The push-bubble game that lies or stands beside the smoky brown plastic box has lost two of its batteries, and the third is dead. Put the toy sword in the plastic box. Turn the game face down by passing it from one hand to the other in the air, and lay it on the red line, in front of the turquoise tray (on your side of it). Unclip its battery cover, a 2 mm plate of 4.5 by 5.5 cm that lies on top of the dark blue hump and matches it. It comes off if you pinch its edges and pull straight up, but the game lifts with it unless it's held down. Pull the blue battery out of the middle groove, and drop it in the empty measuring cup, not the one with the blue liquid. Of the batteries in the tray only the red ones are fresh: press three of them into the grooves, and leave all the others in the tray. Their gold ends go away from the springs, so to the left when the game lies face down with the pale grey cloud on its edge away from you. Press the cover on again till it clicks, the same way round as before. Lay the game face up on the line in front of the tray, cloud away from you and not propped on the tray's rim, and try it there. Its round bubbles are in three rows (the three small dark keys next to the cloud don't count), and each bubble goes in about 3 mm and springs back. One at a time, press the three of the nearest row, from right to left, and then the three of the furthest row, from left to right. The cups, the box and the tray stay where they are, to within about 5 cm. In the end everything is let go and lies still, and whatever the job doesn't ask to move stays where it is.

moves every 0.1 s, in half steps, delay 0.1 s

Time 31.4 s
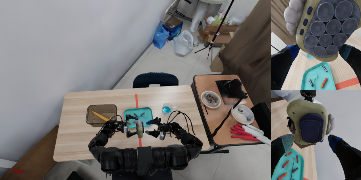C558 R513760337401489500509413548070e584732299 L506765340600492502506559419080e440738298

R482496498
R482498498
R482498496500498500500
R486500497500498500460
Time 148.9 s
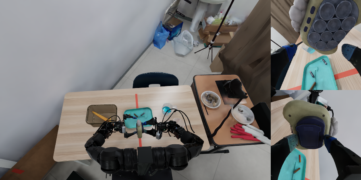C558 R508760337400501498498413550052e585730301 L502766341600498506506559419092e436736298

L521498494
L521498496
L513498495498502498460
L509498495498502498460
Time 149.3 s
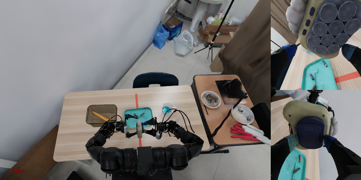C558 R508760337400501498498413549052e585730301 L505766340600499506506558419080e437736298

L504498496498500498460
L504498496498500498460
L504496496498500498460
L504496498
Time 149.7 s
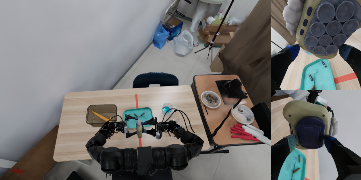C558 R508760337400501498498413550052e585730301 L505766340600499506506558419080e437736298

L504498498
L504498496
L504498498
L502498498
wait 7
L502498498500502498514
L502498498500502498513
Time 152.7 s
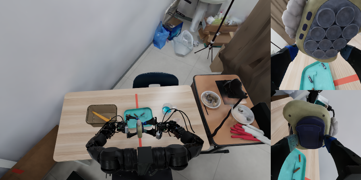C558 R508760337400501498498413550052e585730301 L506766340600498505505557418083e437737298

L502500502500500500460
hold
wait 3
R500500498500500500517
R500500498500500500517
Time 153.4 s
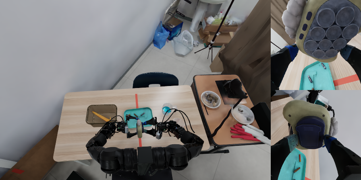C558 R508760337400501499498413550053e585730301 L506766340600498505505557418083e437737298

R500500498500500500514
L500494498
L500494498
L500494498
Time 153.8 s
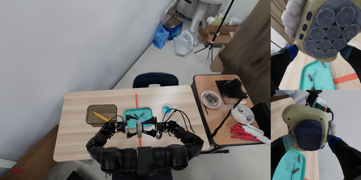C558 R508760337400501498498413549067e585730301 L506767340600500506505557418083e437737298

L500494498
R532502503 L500496500
R560502504 L500496500
R581508511499508494500
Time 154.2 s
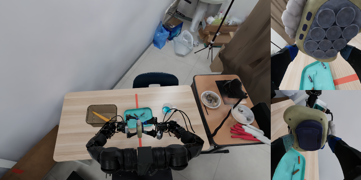C558 R513759336400499496499413549067e587728300 L506766340600498505505557418083e437737298

R583512513497514490500
R559510508499510492500
R553510510499516486500 L496510496493492513490
R559510514498526482500 L495520491483484524490
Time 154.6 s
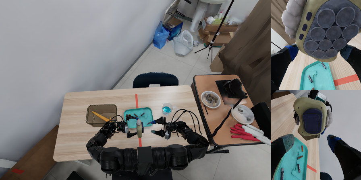C558 R525761338400505505498414551067e592723296 L507767341600502508505556418083e436736296

R573512514496530477500 L494522483481484528490
R569512513496530477500 L496522483481484528490
R569512513498528478500 L495520485483484528490
R569512511498528478500 L495520485483484528490
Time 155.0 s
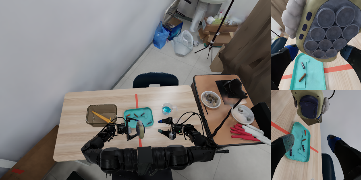C558 R539763341405521525495415553067e597716291 L506771338595525519506545411083e431734291

R544508507497518486500 L495520485481484528490
R516502502499506494500 L497520486481484528490
L497520486483484528490
L497520486483484528490e490488501
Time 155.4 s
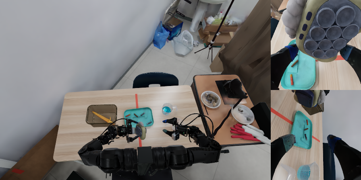C558 R544764342409527531494416554067e599711289 L505776336585547525509533406083e429732288

L497520488483486526490e493490507
L497520488483486528490
L497522488483484528490
L503518488483484526490
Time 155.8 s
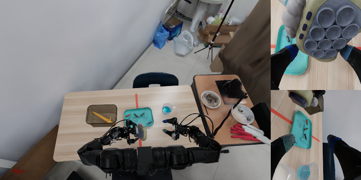C558 R544764342409527532494416554067e599711289 L503781333569567526515522404083e429732289

L501520488483484528490
L499518490483484528490
L499518492485484529490
L499520492485484529490
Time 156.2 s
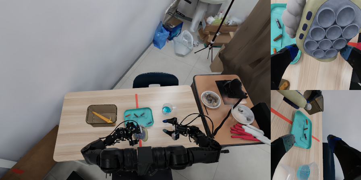C558 R544764342409527532494416554067e599711289 L503785331550583524523514404083e433736291

L497522490481484528490
L495524489481484530490
L493526493483484530490
L493526489483484530490
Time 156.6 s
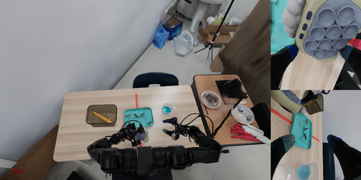C558 R544764342409527532494416554067e599711289 L503789329530594516532506406083e440740295

L493526489481482530490
L493526489481482530490
L493530493485484529490
L492534495487486527490e537500530
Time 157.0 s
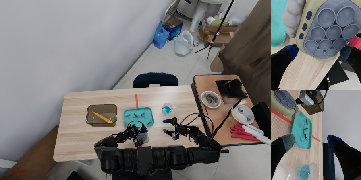C558 R544764342409527532494416554067e599711289 L503794326510599506543501410083e448743300

L492538497492492517490e522498522
L492536501497498510490
L492534499497498506490
L496528498
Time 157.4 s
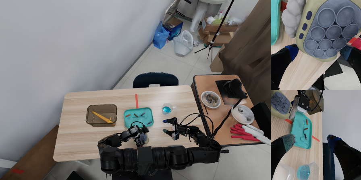C558 R544764342409527532494416554067e599711289 L502800326503600502547500412083e452743302

L496524498
L494518495
L494516497
L496518500
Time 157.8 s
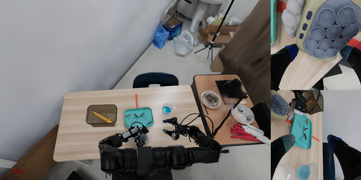C558 R544764342409527532494416554067e599711289 L503803326503600502547500412083e453744302

L496520498
L494518497
L494512497
L494506499
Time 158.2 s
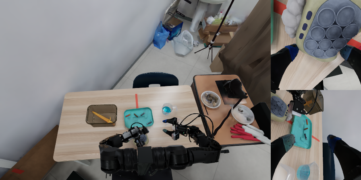C558 R544764342409527532494416554067e599711289 L502806326503600502547500412083e454744302

L496504498
L496504498
L496504498
hold
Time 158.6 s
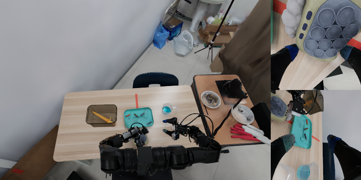C558 R544764342409527532494416554067e599711289 L502806326502600502547501412083e454744302

hold
hold
L498500500500500502514
L498500500500500502511
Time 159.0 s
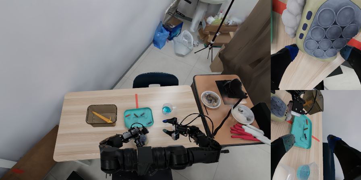C558 R544764342409527532494416554067e599711289 L502806326502600502547501412083e454744302

L500500500500500500510
hold
hold
hold
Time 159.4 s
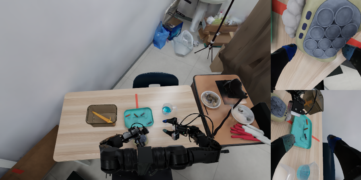C558 R544764342409527532494416554067e599711289 L502806326502600502547501412092e454744302

hold
L498468504
L495436506
L514440503502500498485
L528462503504500498485
L533484493502500498471
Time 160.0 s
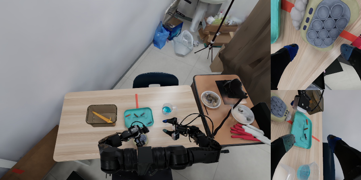C558 R544764342409527532494416554067e599711289 L503797326500600502546501411079e453743303

L533490491500500498479
L529492491500500500469
L531492491500500500479
L531494491500500500469
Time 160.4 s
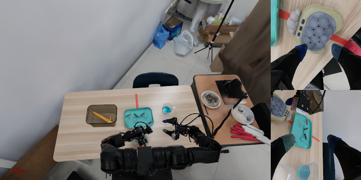C558 R544764342409527532494416554067e599711289 L509795324501600502546501411040e458744304

L529496491500500500479
L517496496500500502489
L514496497500500502479
L516496498500500500480
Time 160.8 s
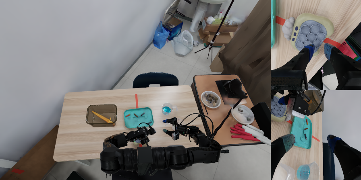C558 R544764342409527532494416554067e599711289 L514795323500600503546502411008e461744306

L519496494500500500492
L513498495
L506504499
L502510498
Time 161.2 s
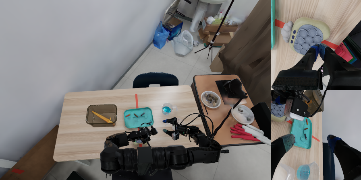C558 R544764342409527532494416554067e599711289 L516795322500600503546502411000e463743307

L500514498498500498500
L502514496
L500510496
L500504496
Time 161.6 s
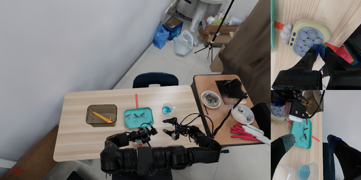C558 R544764342409527532494416554067e599711289 L516797323501600503546502411000e463743307

hold
hold
L500508498
L498514498
L498516496
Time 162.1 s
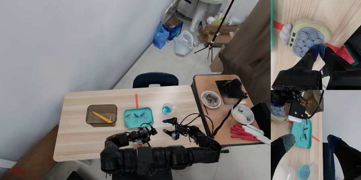C558 R544764342409527532494416554067e599711289 L516798323501600503547502412000e463743307

L500516496
L500516498
L500516498e508510483
L500510498e506510485
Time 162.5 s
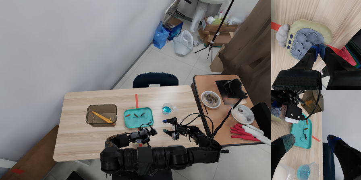C558 R544764342409527532494416554067e599711289 L516800322501600503545502411000e464744306

L498510496
L496508496
L498508496
L498508496
L498508496
L498508496
L498508496
L498508496
L498508496
L498508496
L498508496
L498508496
L496490498
L496474502498496500500
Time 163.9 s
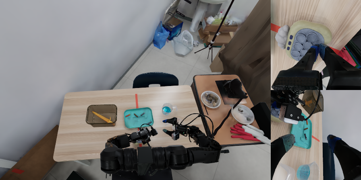C558 R544764342409527532494416554067e599711289 L517800322501600503546502411000e463745305

L474478499
L456490497500500498500
L464506498
L492512499
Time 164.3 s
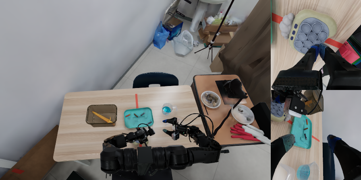C558 R544764342409527532494416554067e599711289 L509798322500600502546502411000e459744304

L506518499
L500522498
L500514498
L500510498
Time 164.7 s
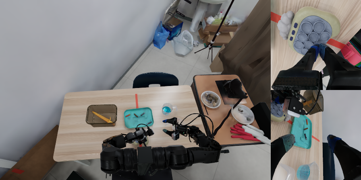C558 R544764342409527532494416554067e599711289 L511800322501600502546501411000e458744303

L500490500
L498474502500498500500
L476478499
L456490497
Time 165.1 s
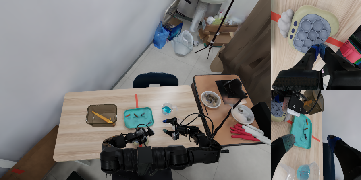C558 R544764342409527532494416554067e599711289 L510798321501600502545501411000e457744303

L464506498
L490514499500502498500
L506518497
L500522498
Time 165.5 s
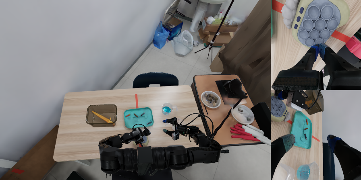C558 R544764342409527532494416554067e599711289 L504799322501600503546502411000e453744302

L500514498
L500508498e505506490
L500490502500498500500e503504494
L498474504
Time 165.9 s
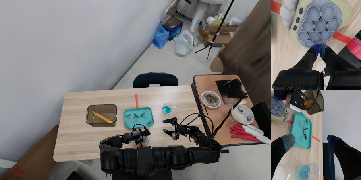C558 R544764342409527532494416554067e599711289 L504800322501600503546502411000e453744302

L498472522
L504482539
L499488546
L502492534
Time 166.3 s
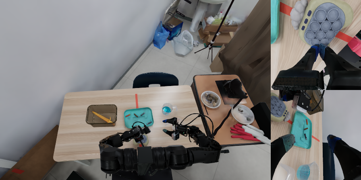C558 R544764342409527532494416554067e599711289 L504796327501600502546501411000e454743304

L501492528
L502494522e500486522
L502494518e498486522
L499502512
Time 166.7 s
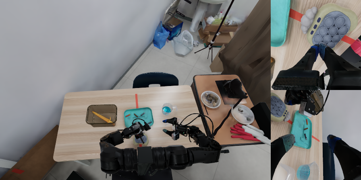C558 R544764342409527532494416554067e599711289 L505795331501600502546501411000e455741307

L498510502
L498516498
L500512498
L498508496
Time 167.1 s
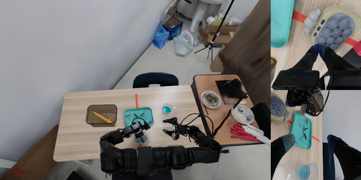C558 R544764342409527532494416554067e599711289 L504797332501600502547502412000e455741308

hold
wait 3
L504502500
L506502499
L506508499
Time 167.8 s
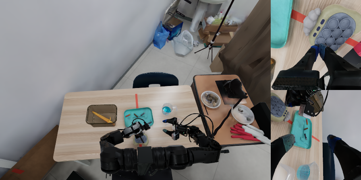C558 R544764342409527532494416554067e599711289 L505797332501600503546502411000e455741307

L502512498
L498516500
L498516500
L500514498
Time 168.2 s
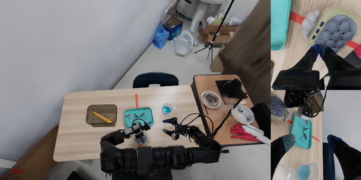C558 R544764342409527532494416554067e599711289 L505800332501600503547502412000e456741307

L500510498
L500508498
L498508496
L500508496
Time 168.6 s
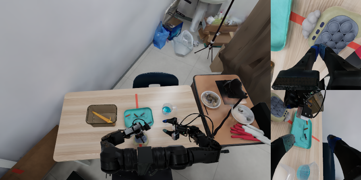C558 R544764342409527532494416554067e599711289 L505800332501600503547502412000e456742307

L500508496
L498508496
L498508496
L500506496
L500506496
L500508496
L500506496
L498508496
L498508496
L498490498
L498472500
L524476501
L548490503
L540504502
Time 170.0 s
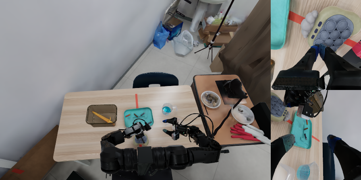C558 R544764342409527532494416554067e599711289 L509797331501600502546501411000e458741308

L514514501
L494522501
L496522500
L496514498
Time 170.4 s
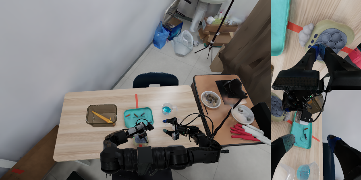C558 R544764342409527532494416554067e599711289 L511800332502600503547502412000e461742309

L496508496
L496490498
L496472500
L520476500
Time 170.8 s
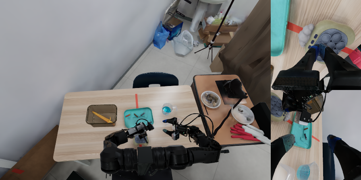C558 R544764342409527532494416554067e599711289 L511799331501600502545501411000e462742309

L540490504
L538496502
L516506504
L502516502
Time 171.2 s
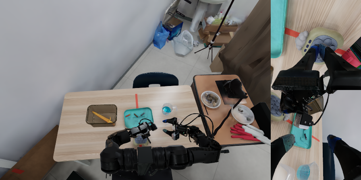C558 R544764342409527532494416554067e599711289 L517797331502600502546501411000e466742309

L498522500
L498522498
L498514496
L498508496
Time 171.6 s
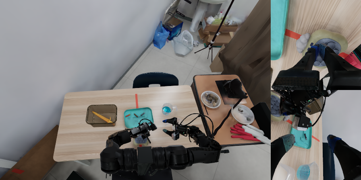C558 R544764342409527532494416554067e599711289 L517800332501600503547502412000e466742309

L498490498
L496472500
L500476502
L500488504
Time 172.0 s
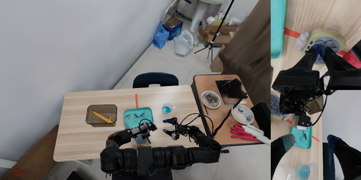C558 R544764342409527532494416554067e599711289 L516798331501600502545501411000e466742309

L500496502
L500496502
L500498502
L500498502
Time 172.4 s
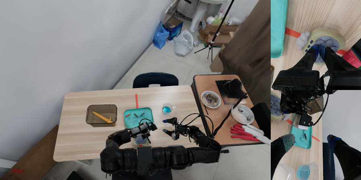C558 R544764342409527532494416554067e599711289 L516797331501600502546501411000e464741310

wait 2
L492464501500498498514
L484430500502496496506
L463436504509494489510
L441462502513494487506
L443486492507494491506
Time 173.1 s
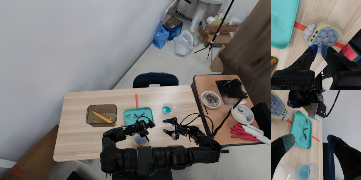C558 R544764342409527532494416554067e599711289 L509787332506600507550503413012e455738311

L448484493507494487513
L442482494508492485512
L434484495507492489507
L440484496509492487513
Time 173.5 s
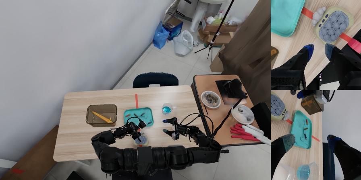C558 R544764342409527532494416554067e599711289 L496783331513598512556503417024e440734304

L436482493510492485513
L436484493507492489507e433454451
L438482496509492489513e439446449
L438482496509492487512
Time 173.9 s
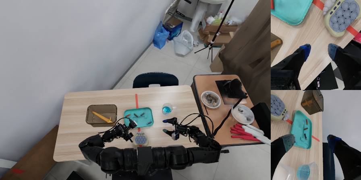C558 R544764342409527532494416554067e599711289 L485779331523595520561503421041e427727294

L438486494507492489507
L462494494505494494500
L472494495503496494513
L476492496503498492513
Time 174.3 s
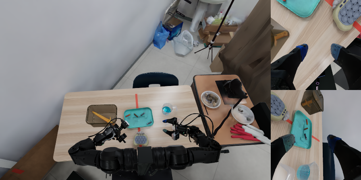C558 R544764342409527532494416554067e599711289 L476777330528593525565502424052e419718286

L466494496504496496507
L476496496502496496500
L483498494500498496500
L486498497502500496500
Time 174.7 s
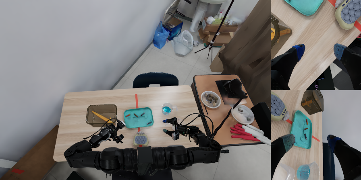C558 R544764342409527532494416554067e599711289 L471776331529591529567502426059e417713282

L484498496502498496500
L484498496
L484498496500498498500
L490500497
